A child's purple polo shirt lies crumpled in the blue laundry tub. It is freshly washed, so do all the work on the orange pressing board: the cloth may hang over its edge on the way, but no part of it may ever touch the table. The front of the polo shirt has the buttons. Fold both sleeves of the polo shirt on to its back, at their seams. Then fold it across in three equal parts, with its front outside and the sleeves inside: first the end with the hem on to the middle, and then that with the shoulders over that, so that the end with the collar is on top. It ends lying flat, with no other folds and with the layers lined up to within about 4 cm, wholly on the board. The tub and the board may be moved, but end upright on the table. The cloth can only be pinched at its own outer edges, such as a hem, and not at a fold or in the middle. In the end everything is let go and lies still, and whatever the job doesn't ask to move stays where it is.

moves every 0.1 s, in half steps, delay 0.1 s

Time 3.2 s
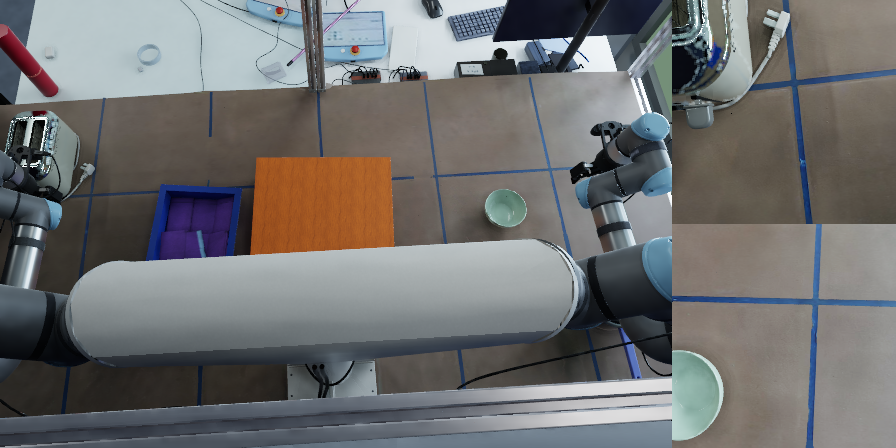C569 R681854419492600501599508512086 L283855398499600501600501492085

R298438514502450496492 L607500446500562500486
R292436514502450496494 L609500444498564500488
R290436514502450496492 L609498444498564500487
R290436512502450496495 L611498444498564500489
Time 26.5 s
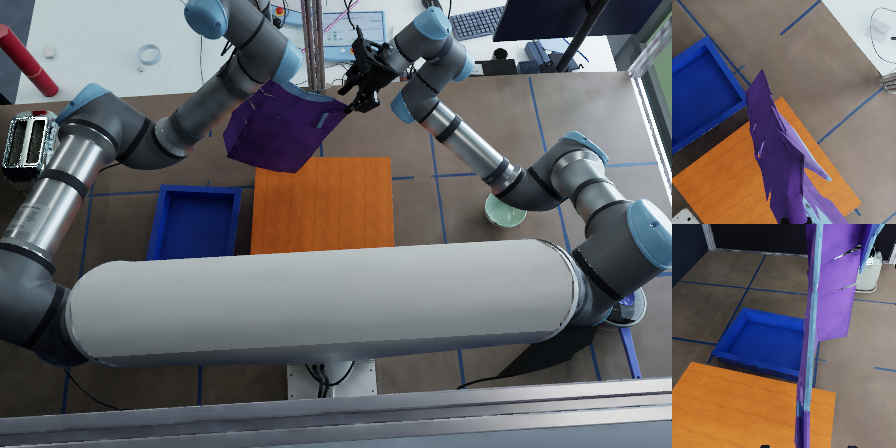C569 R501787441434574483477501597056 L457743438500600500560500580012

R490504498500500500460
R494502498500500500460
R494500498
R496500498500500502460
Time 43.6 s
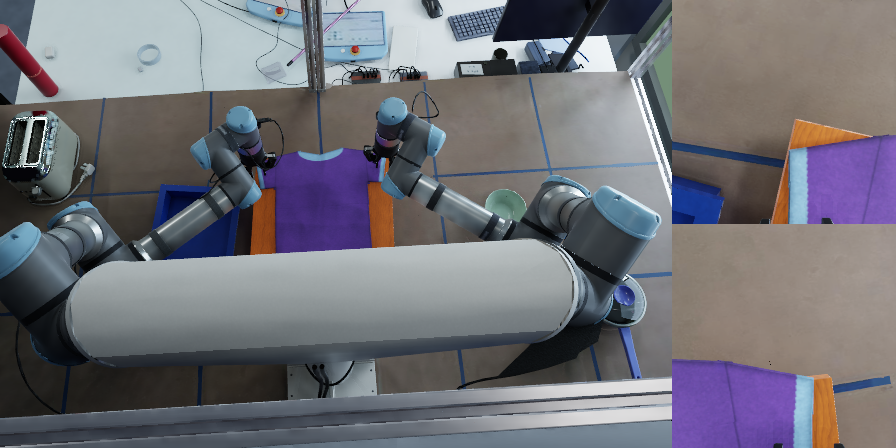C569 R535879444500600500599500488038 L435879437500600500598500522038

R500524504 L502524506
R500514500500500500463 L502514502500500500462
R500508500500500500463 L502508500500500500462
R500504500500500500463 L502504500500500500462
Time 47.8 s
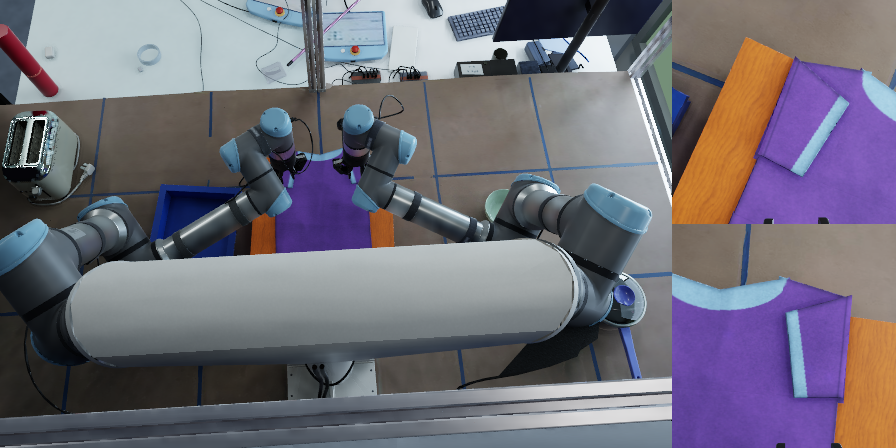C569 R512859423500600500598500520034 L460859421499600500589501546034

R517514342500392500500 L503514336500412500500
R517514342500390500500 L503514336500412500500
R517514342500390500500 L503514336500412500500
R517514342500390500500 L503514336500410500500
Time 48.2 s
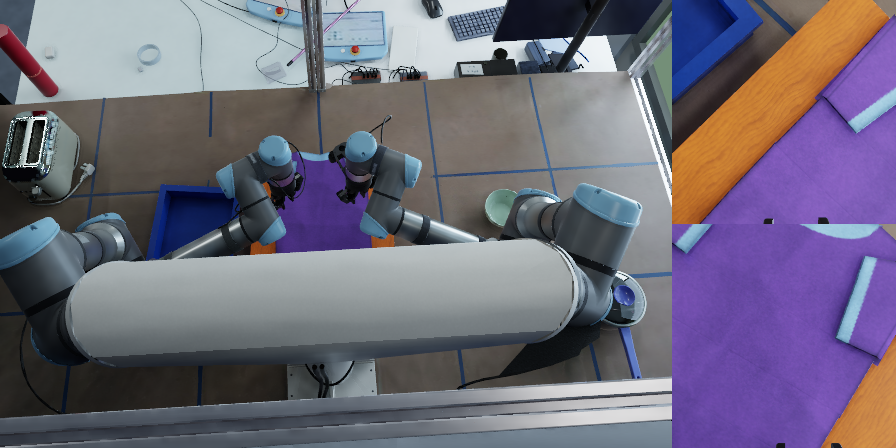C569 R514861404500600500580500560034 L460861401499600500566501575034

R517514342500390500500 L503514336500410500500
R517514342500388500500 L503514336500410500500
R517514340500388500500 L503514336500412500500
R517514340500388500500 L505514336500412500500
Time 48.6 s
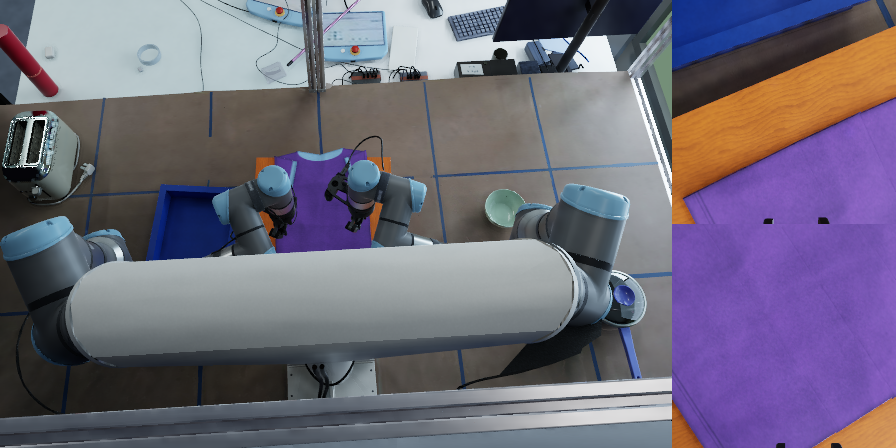C569 R515862385500600500545500590034 L461862381499600499534501594034

R514512360500402500500 L505512356500422500500
R512510380500416500500 L504510376500432500500
R509506416500442500500 L502506414500454500500
R507504448500464500500 L501504446500470500500
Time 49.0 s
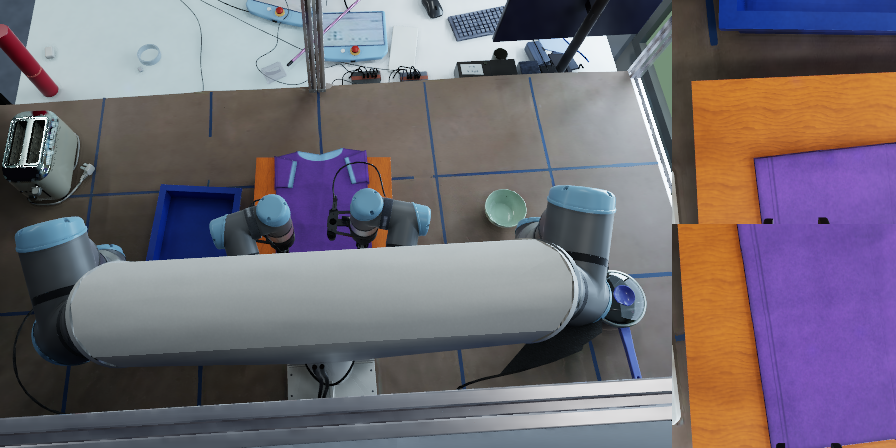C569 R517864368500600500504500600034 L461864364500600499502501600034

R504502472500480500500 L503502470500484500500
R502500486500490500500 L502502484500492500500
R502500494 L502502492
L502500496
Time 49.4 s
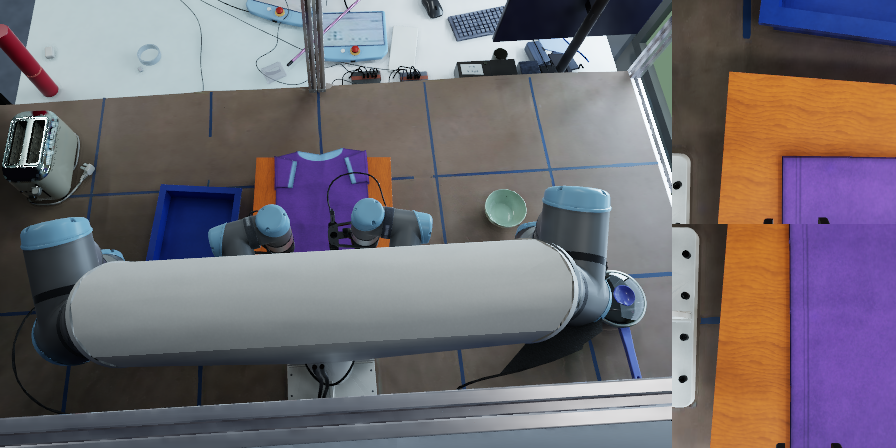C569 R517864363500600500493500600034 L461864358500600499492501600034

hold
hold
hold
hold
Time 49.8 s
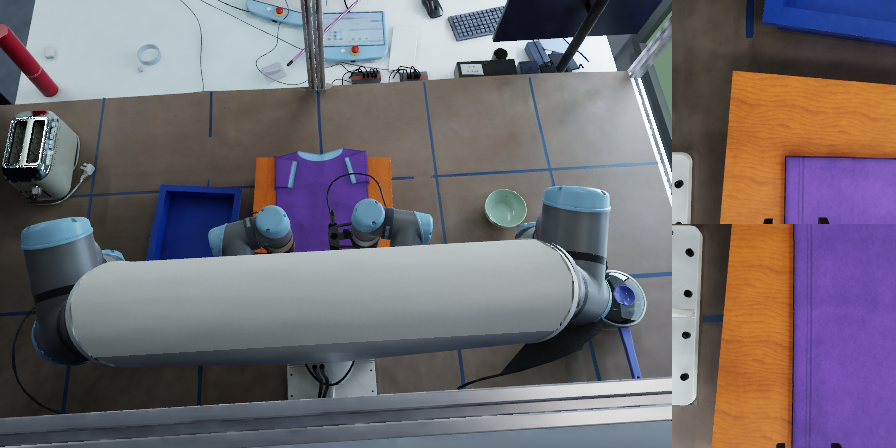C569 R518864363500600500492500600034 L461865358499600499491501600034

hold
R502528500 L504528502
R504556500 L506556502502500498500
R504588500 L508588500
R504610498 L508612498
R504602498 L504604498
R502588498 L502588498
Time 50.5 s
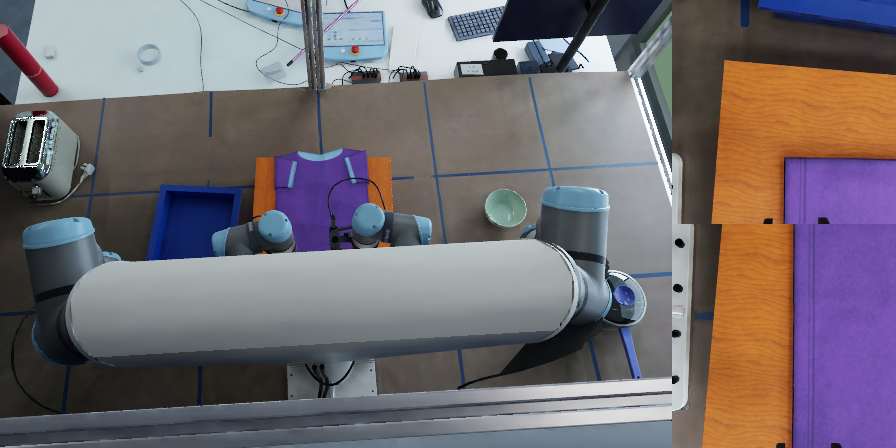C569 R518873363500600500492500600034 L462873358500600500492500600034

R502560498 L500560500
R500536498 L498538500
R500520500500500500466 L498522500500500500467
R500510500500500500466 L498512500500500500467
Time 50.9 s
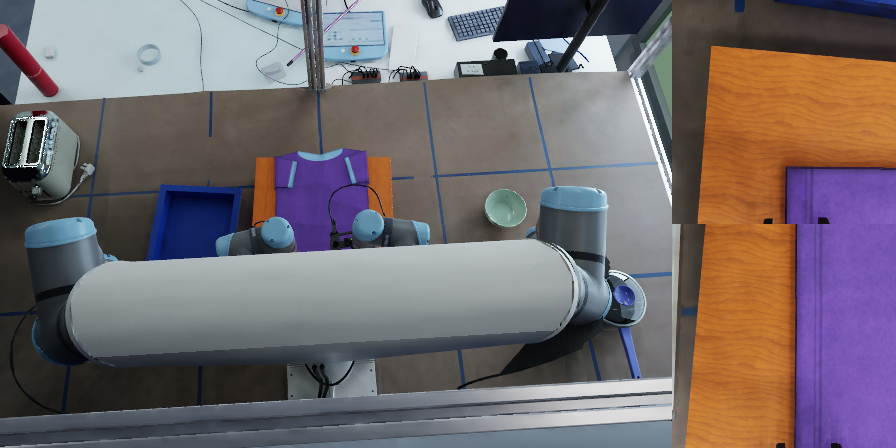C569 R518881363500600500492500600034 L463881358501600500492500600034

R500506500500500500466 L498508500500500500467
R500504500 L498506500
R500504500500500500476 L498504500500500502478
R500502500500500500489 L498502500500500502489
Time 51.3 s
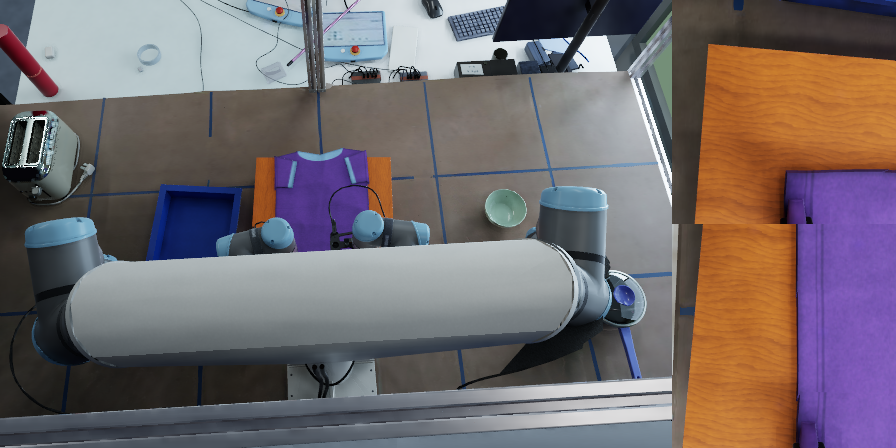C569 R518882363500600500492500600011 L463882358501600500492500600012

R500502500500500500489 L500500500500500500488
R500500500500500500489 L500500500500500500488
hold
R500480500498500500490 L500480500498500500490
R500460502494500500490 L500460502496500500490
R498424510488500500490 L500424510488500498490
R496392518482500502490 L502392520484500496490
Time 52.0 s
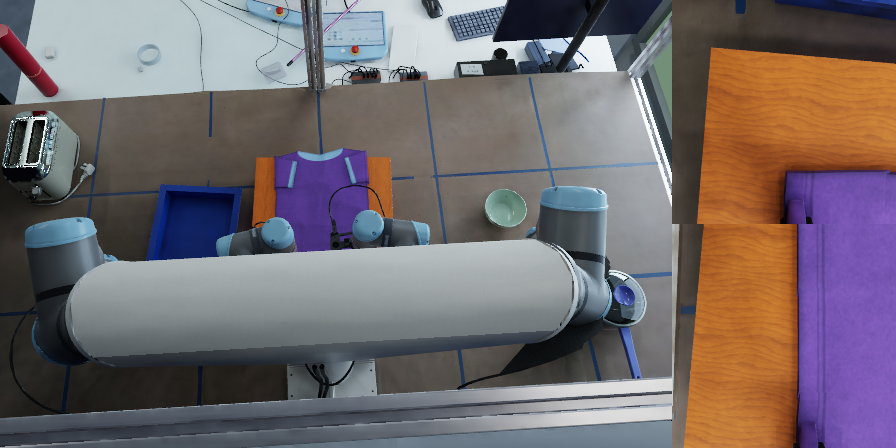C569 R519881363500600499492501600011 L462881358500600499492501600012

R493372532474500502490 L499372536476500494490
R493362546468500501490 L499362548470500491490
R493364566462502503490 L497364568462500489490
R491370582456502503490 L495370582456500489490
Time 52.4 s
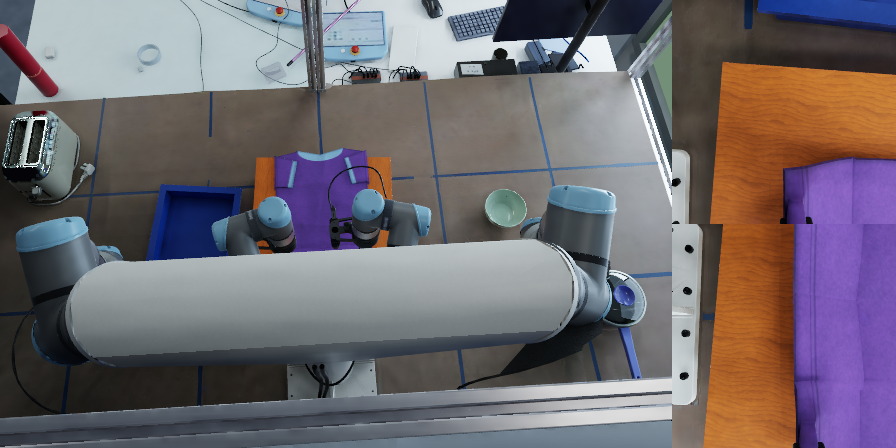C569 R518868366500599490492510599011 L462868361501599490492510599012

R490384598452502503490 L494382600452498487490
R488396612450502503490 L492394614450498487490
R486412626448504505490 L492412628450496487490
R484426636448504505490 L492428638450496487490
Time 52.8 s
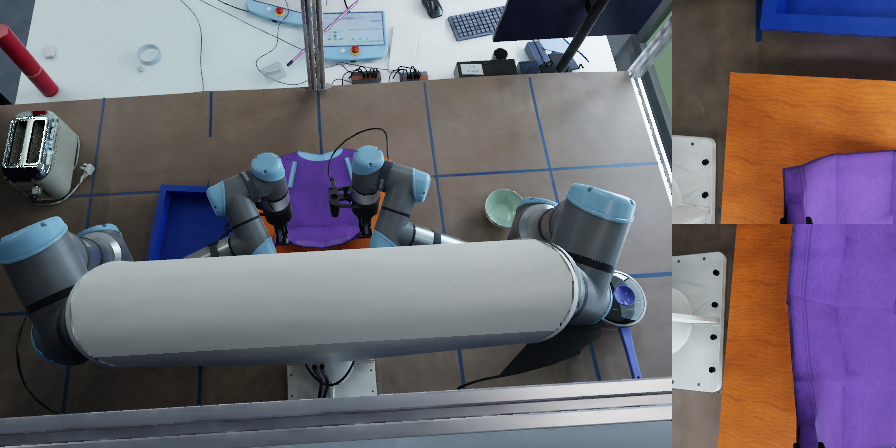C569 R517854377500596471492529595011 L461854372505596471492529595012

R483450644450504505490 L491450646452496487490
R483468650452504505490 L491468652454496487490
R483492650456506503490 L491494652458496487490
R483512650460506503490 L491512652462494489490
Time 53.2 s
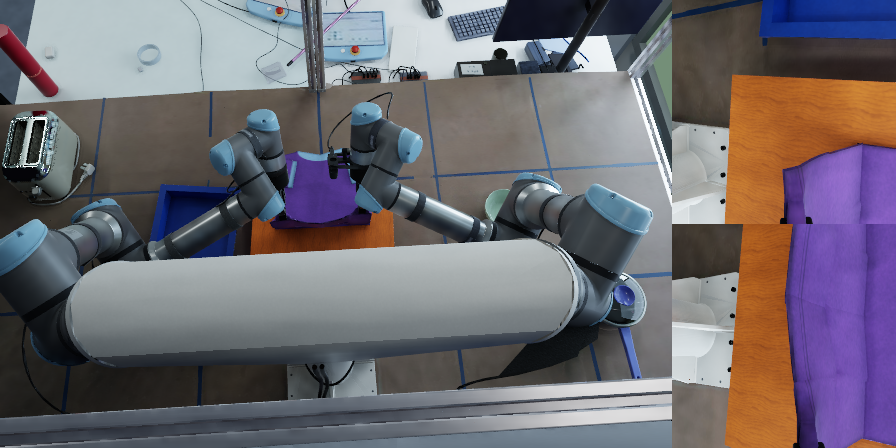C569 R516848393499587451493548587011 L460848389509587452493549587012

R485536644464506503490 L491538646466496489490
R486556638468504503490 L492556638470496491490
R488578624474504504490 L492578626474496494490
R488592612478504502490 L492594614478496494490
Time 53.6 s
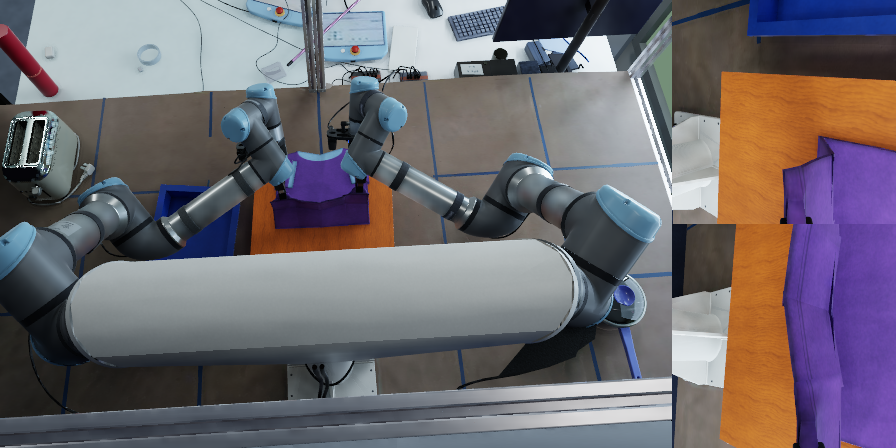C569 R514853410497579438494562579011 L459853406513578439494562578012

R490606596482502502490 L492606598482498496490
R490614586486502502490 L492614586486498496490
R493586562490502502490 L495588562492500496490
R495558542494502502490 L495558542
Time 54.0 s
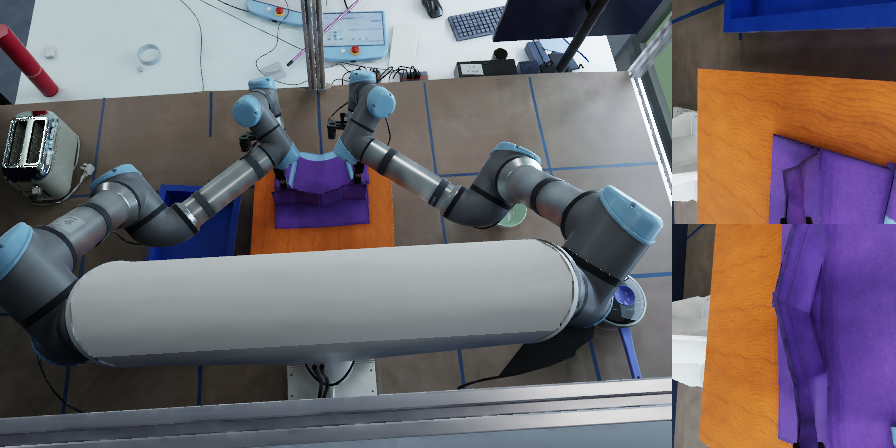C569 R513865423496573432495568573011 L458865418515573433494568573012

R496530522496500502514 L498532524498500498514
R496512512498500502514 L502514512498500498513
R496488522500500502523 L502490522500500500523
R493468536500500500523 L501470536500500500523
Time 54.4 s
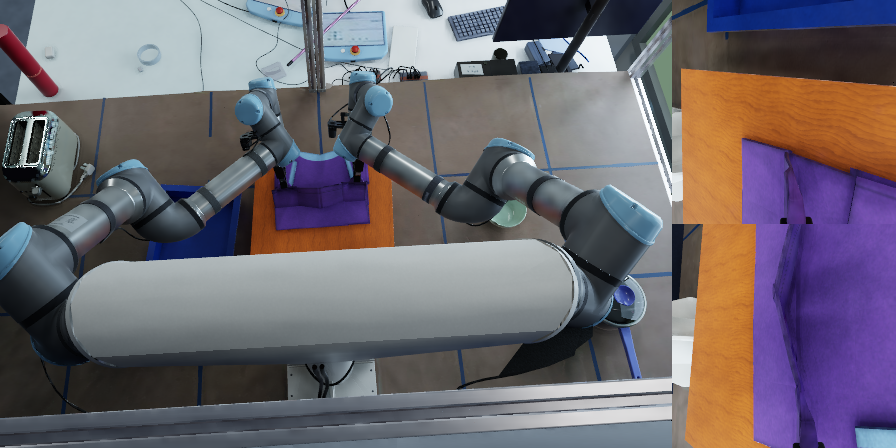C569 R513871426496572430495569572012 L457871422516571432494570572014

R489458570520506496520 L501460570520496506517
R486454598542510493508 L496454600540490513508
R482462624566516489500 L498462626566484521500
R478468640586522486500 L498470642584478527500
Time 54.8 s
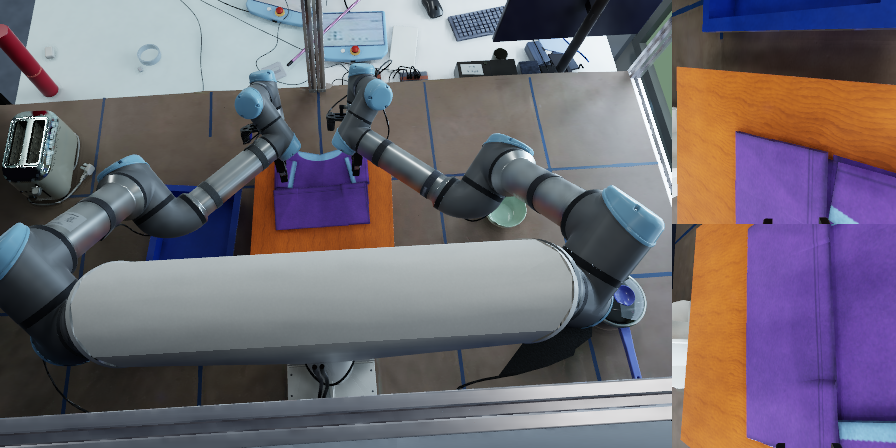C569 R512867433496576435496565576034 L457867428515576437492565576034

R477476650598526484500 L495478652595474532500
R475478656606528484500 L497478658603470534500
R476480640598526488500 L500480642596472528500
R478482620586524490500 L502482624584476523500
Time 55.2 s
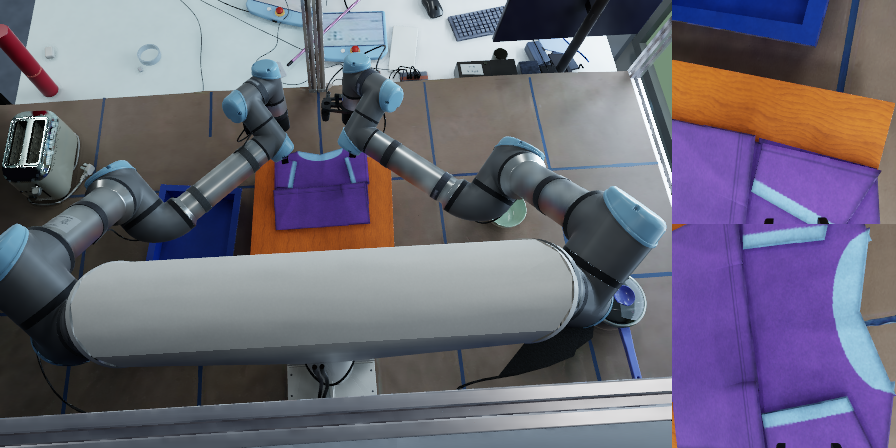C569 R510865450498595468507532595034 L456865446507595469478532592033

R481486582560516495500 L505486584560484515500
R487490552538512497500 L503490554538490509500
R494494528522506498500 L502492528522494504500
R498496512510504500500 L500496514510496502500
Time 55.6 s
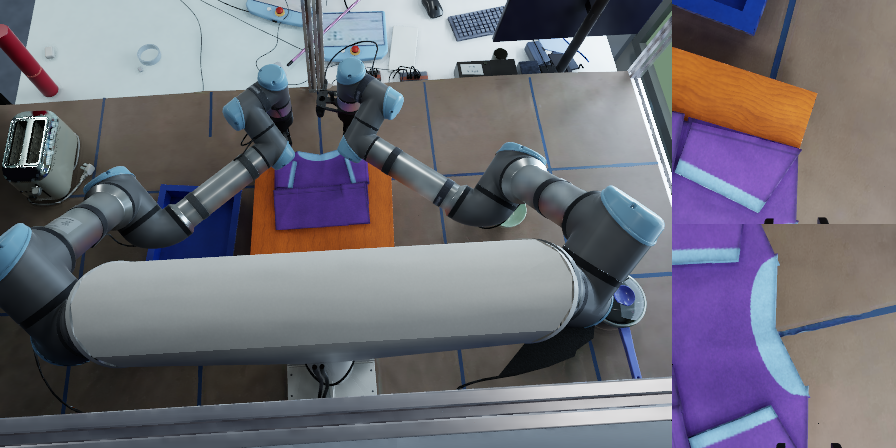C569 R507863462500600496515504599034 L457864458501600497469503595033

R500498504 L500498504
hold
hold
hold
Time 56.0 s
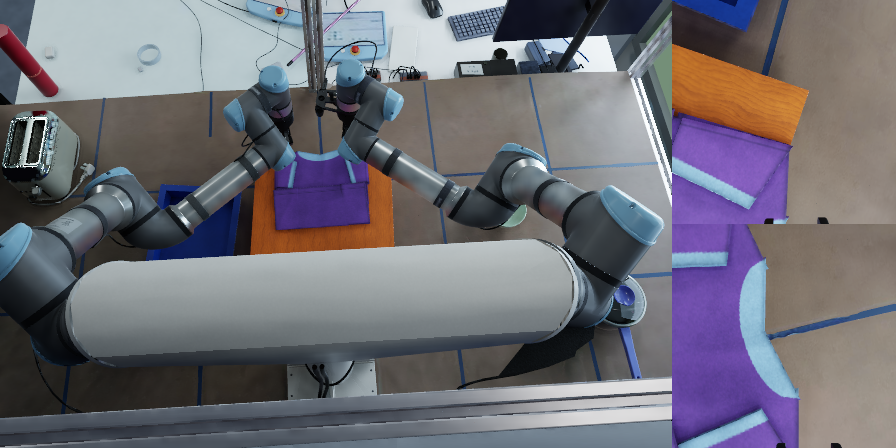C569 R507863463500600500517500599034 L457863459500600500468500595033

hold
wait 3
R500520498 L506518500500502500500
R500538496 L514538498
R500574492500498500500 L524572498500506500500
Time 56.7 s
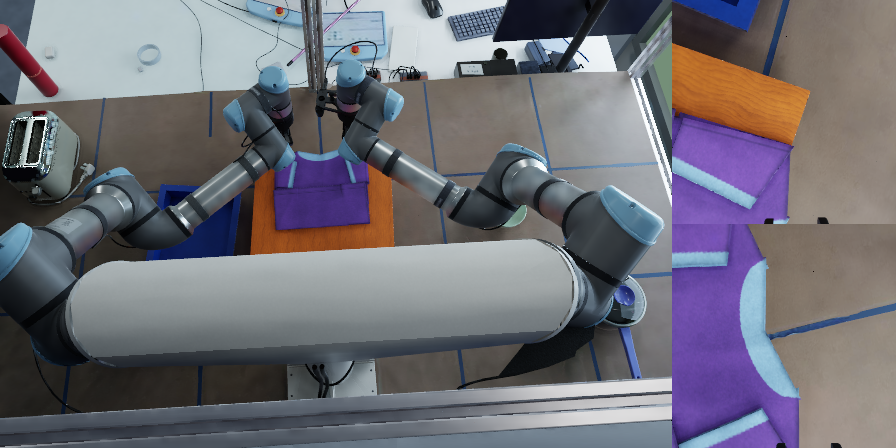C569 R507863463500600500517500599034 L457864458500600500468500595033

R502602490 L536600497500508500500
R502602492 L534600499500508500500
R502596494 L528590498500506500500
R502576496 L518572500
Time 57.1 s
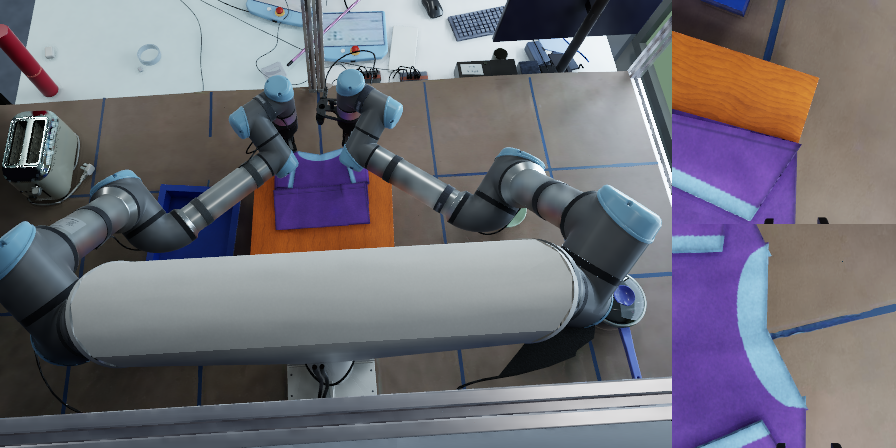C569 R507873461500600499516501599034 L460874458500600500470500596033

R502560498 L512554500
R502538500 L508534502
R502524502 L506518502
R502512502502500500467 L506508502502500500467
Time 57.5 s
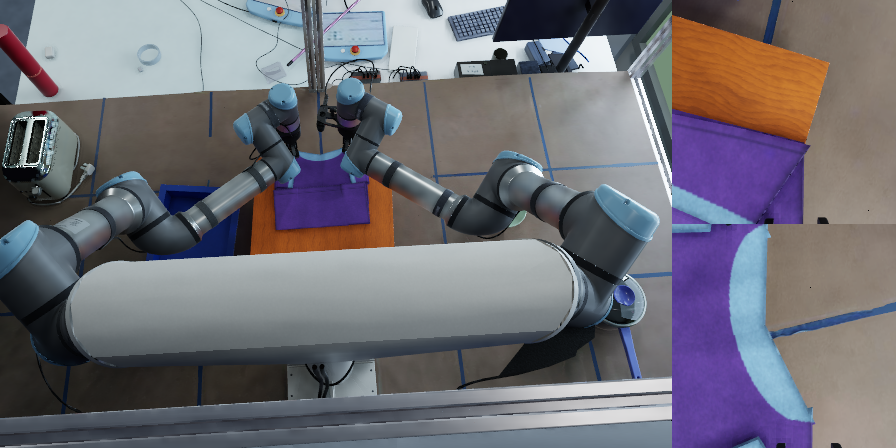C569 R507881461500600500516500599034 L461882458500600499471500596033

R502508502502500500467 L506502502502500500467
R500504502502500500467 L506500502502500500467
L504500502
R500502502500500500477 L502500502500500500478
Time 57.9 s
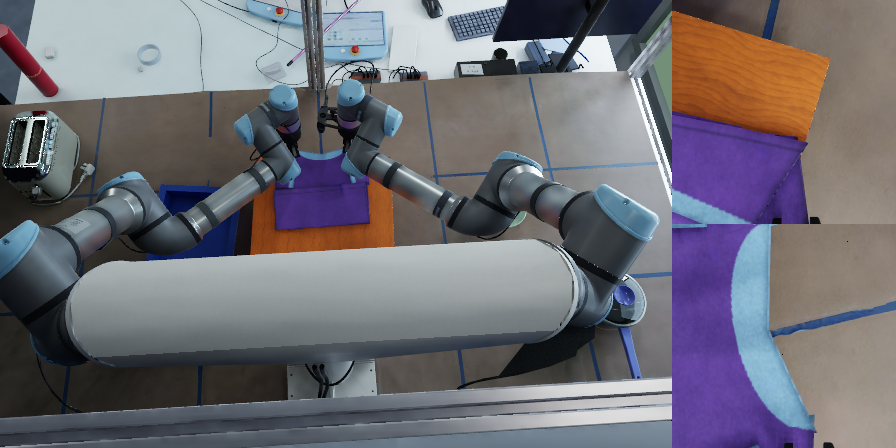C569 R507882461500600500516500599018 L462882458500600500472500596017

R500500500500500500489 L500502500500500500488
R500500500500500500489 L500500500500500500488
R500500500500500500489 L500500500500500500488
hold
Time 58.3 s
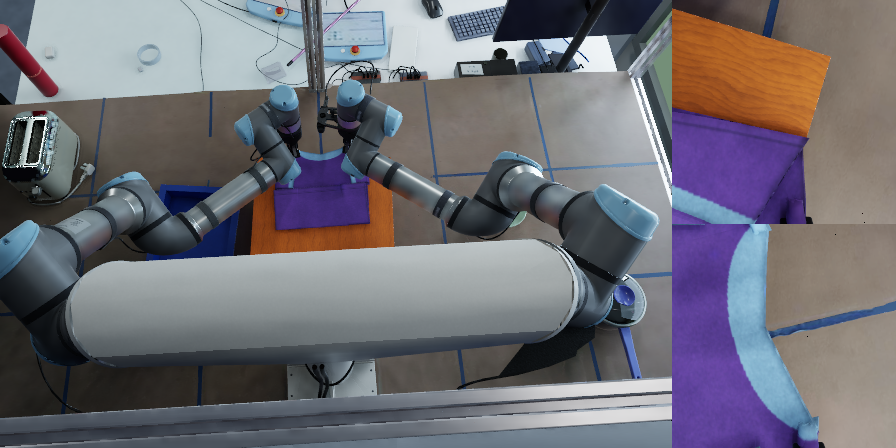C569 R507882461500600500516500599012 L462882458500600500472500596012

R500480500502500504490 L500480500502500498490
R500462498506500506490 L500462498506502494490
R500426490512498514490 L502426490514504488490
R500394484520496518490 L498396484522504484490
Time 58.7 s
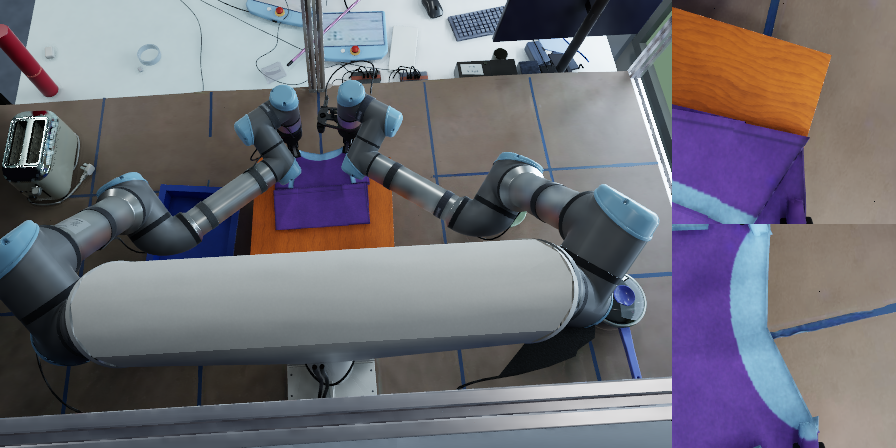C569 R507881461499600501515499599012 L462881457501600501472499596012

R503374470528494522490 L499374470530506483490
R505364454534490525490 L499364454536508483490
R507366434542488523490 L501368434544512485490
R507372418548486521490 L501374416550512489490
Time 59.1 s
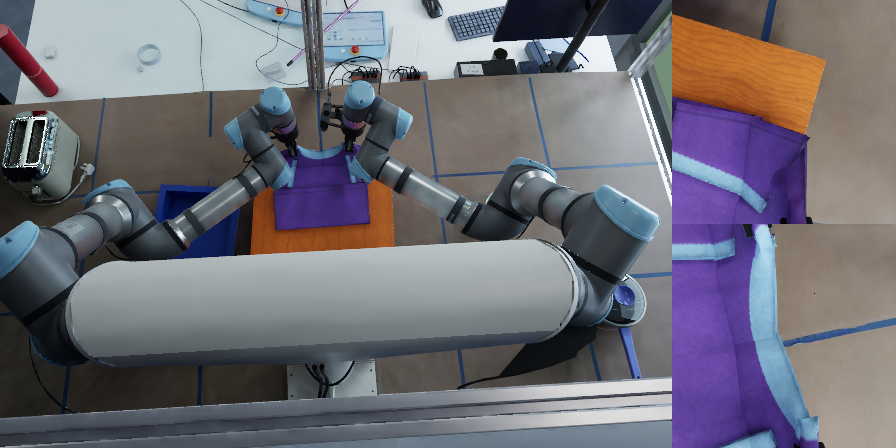C569 R507868458490599511513490599012 L463867454508599512474490596012

R508390396552484517490 L506390396554514491490
R508402382554484515490 L506402382556514495490
R508420370556486511490 L506422370556514497490
R508436360556486509490 L506436362556514499490
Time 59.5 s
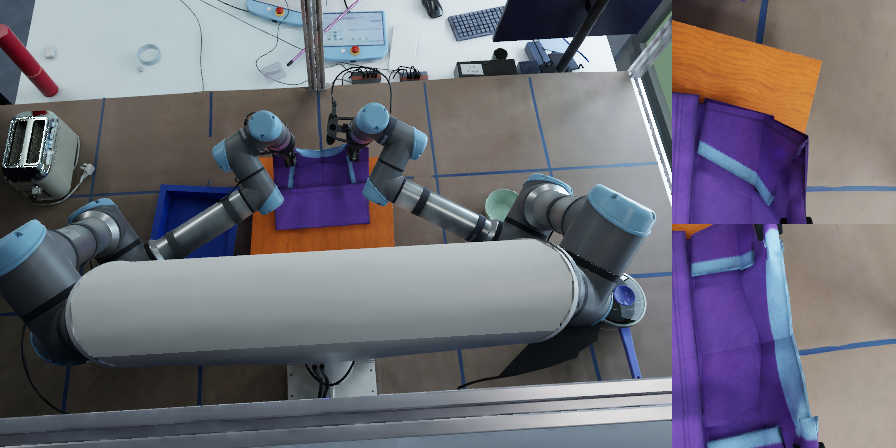C569 R508854446482594530508471595012 L464854443513594532479471593012

R511460354554486507490 L507460356554514501490
R511478352552486505490 L509478352552514503490
R511502352548486503490 L509504354548514503490
R511522354546486501490 L509522354544514505490
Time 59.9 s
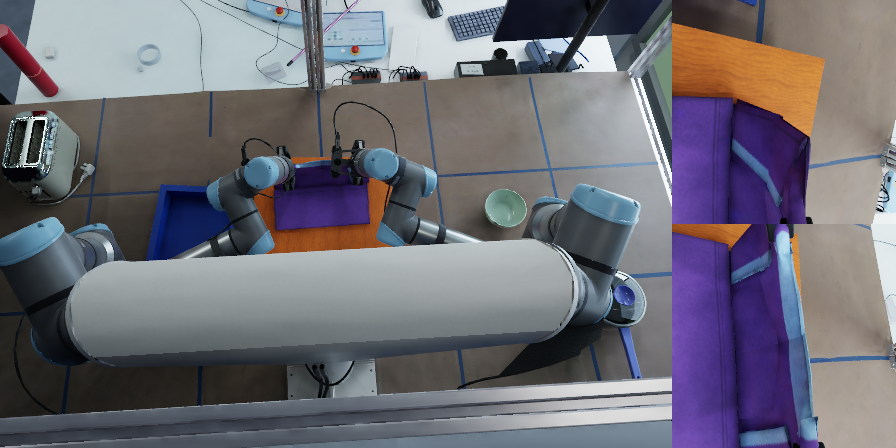C569 R509850429477584549504450587012 L465850426515584552485450585012

R510544360542486499490 L508544362542514507490
R510560366538486499490 L506562366538512507490
R510580378532486495490 L506582378532512509490
R508596388526486492490 L506596388526512510490
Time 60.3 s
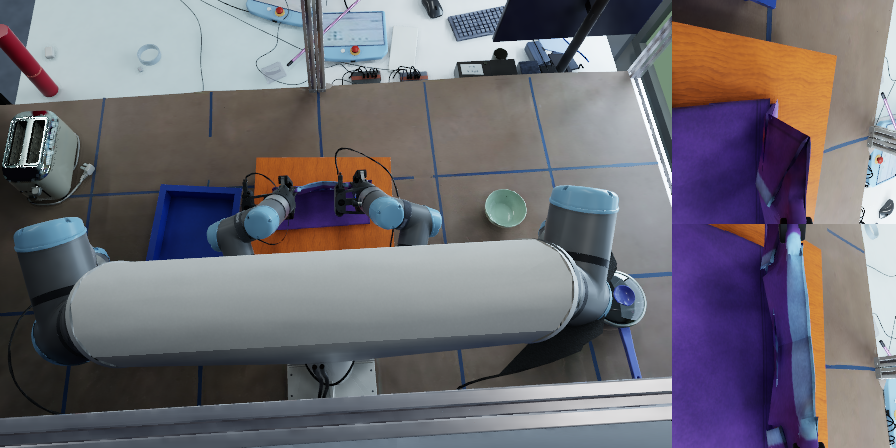C569 R510855413474574562499436577012 L466855409516574565491436576012

R508594408520488492490 L504596408518510510490
R505592424514490492490 L503592424514508510490
R505566448510494494514 L501566448508506506490
R503542468506496496500 L501542468506504504490
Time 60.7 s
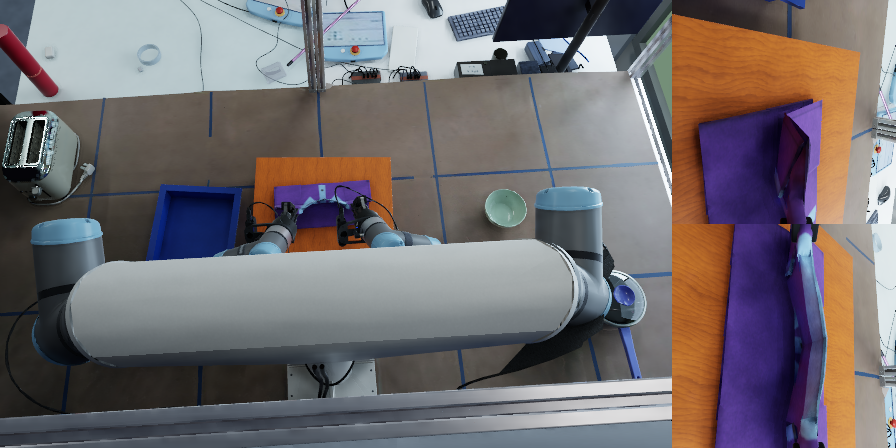C569 R511866401473569567493429570012 L467866398516569570497429570012

R502522482502498498520 L498522482502502502520
R502510492502498498520 L498510492502502502520
R508480474498500498519 L494480474498500502520
R515452454496500498507 L491452454496500502520
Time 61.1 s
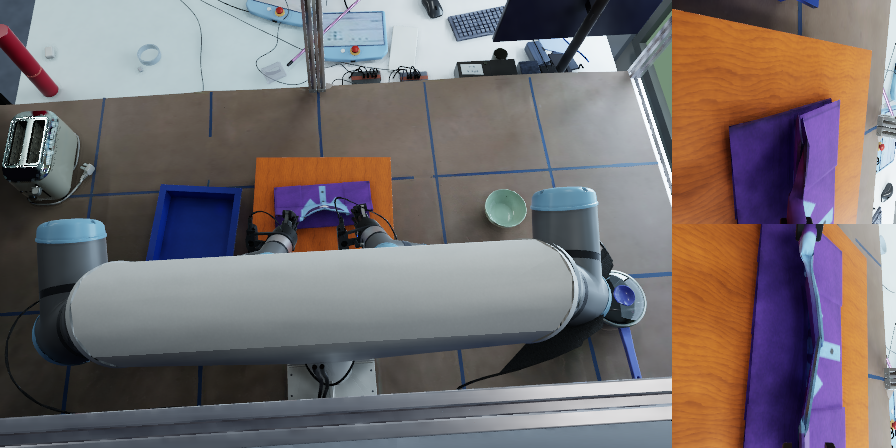C569 R511869398473568568492428569027 L467870394516568571499428569015

R551424453470508489500 L455424447468494507514
R587406458444516481500 L419406447444488513500
R621398466421522471500 L383398452420482519500
R646390477407526466500 L357390457406478522500
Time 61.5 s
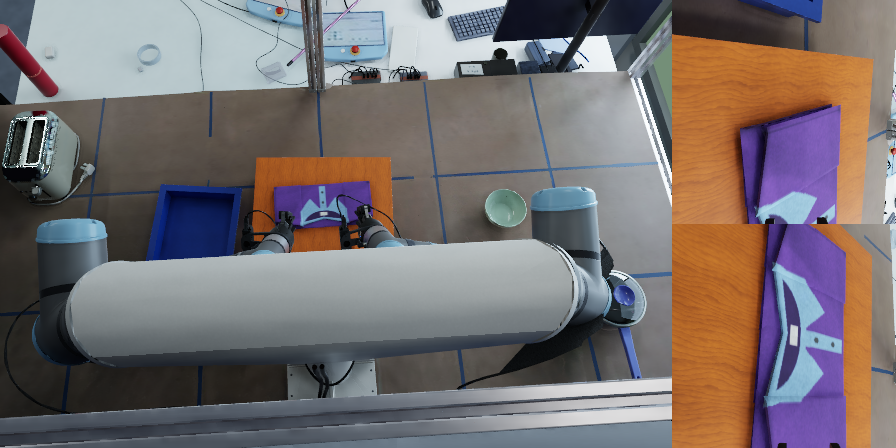C569 R516863393477576561490436576032 L463863389513576564500436577032

R640400480413526468500 L365398462410478520500
R626408480422524473500 L377408466420480517500
R588432484444518481500 L414432475442484511500
R554454489464512489500 L446454483464490505500
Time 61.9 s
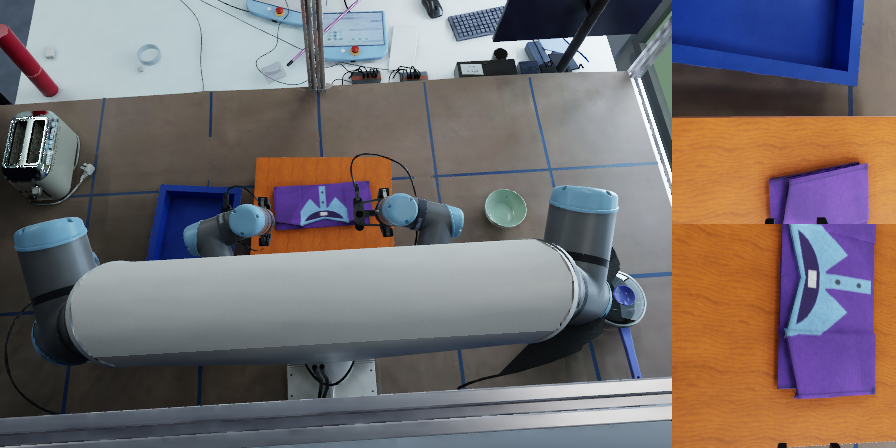C569 R532852391494594532492467594032 L447852385501595533497467595032

R528472492480506494500 L472470492480494502500
R514482496490504498500 L486482496490496500500
R506490498 L494488500
R502492500 L496492500
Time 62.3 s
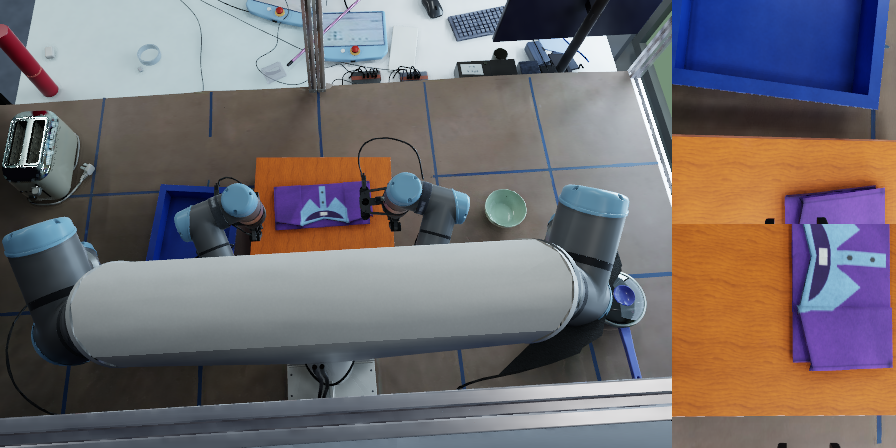C569 R537848390499598521494479598032 L442848383499598521495479598032

R500494500 L498494502
hold
hold
hold
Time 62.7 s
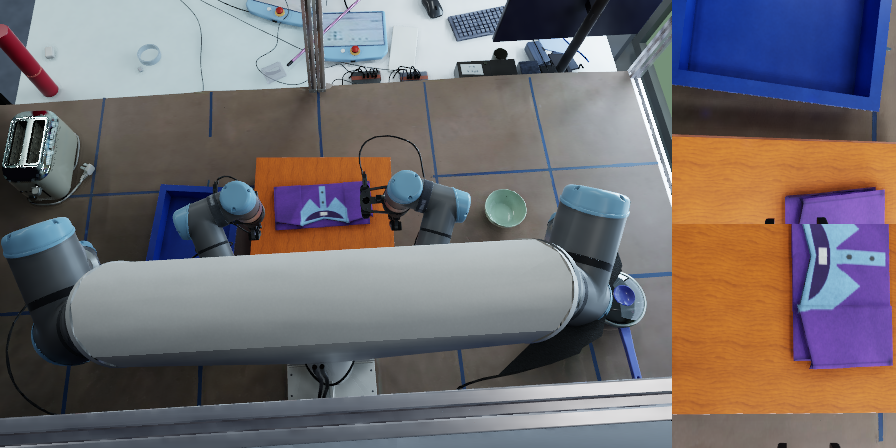C569 R537847390499598520495480598032 L442847383499598520494480598032

hold
hold
hold
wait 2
L500502498
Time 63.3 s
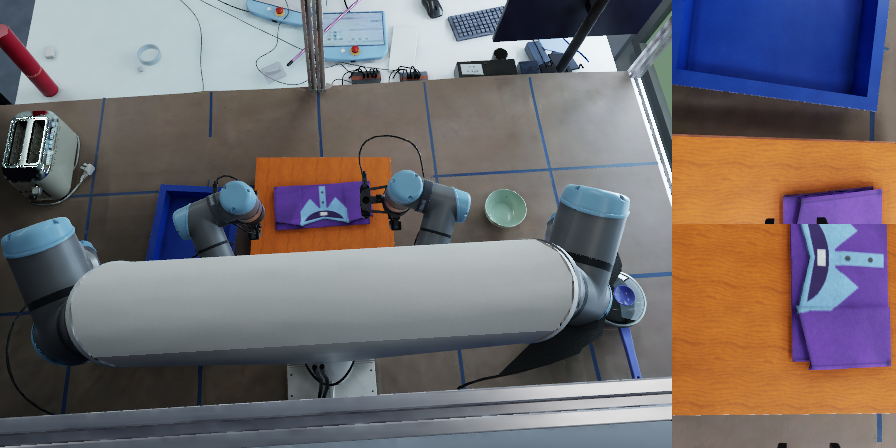C569 R537847390499598521495479598032 L442847383499598521494479598032

L500502498
hold
hold
hold
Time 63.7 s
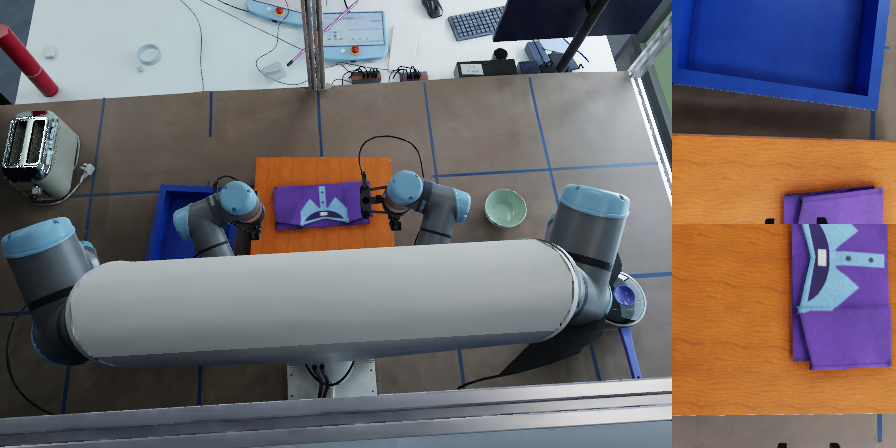C569 R537847390499598521495479598032 L442847383499598521494479598032

hold
hold
hold
hold
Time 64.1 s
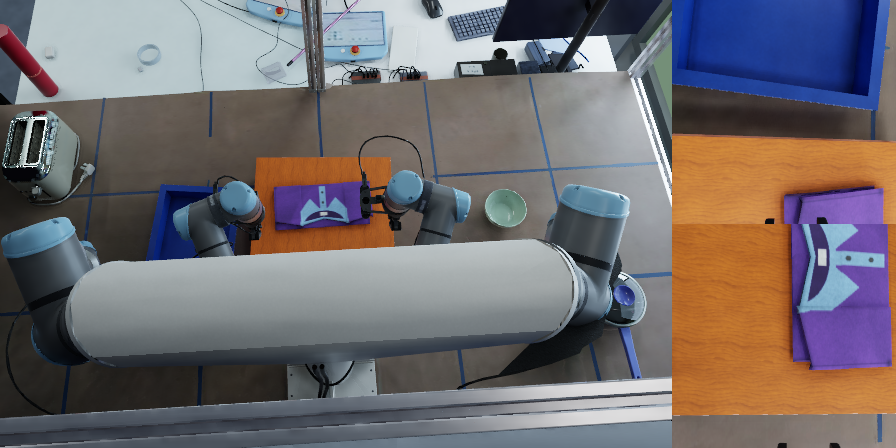C569 R537847390499598521495479598032 L442847383499598521494479598032

done
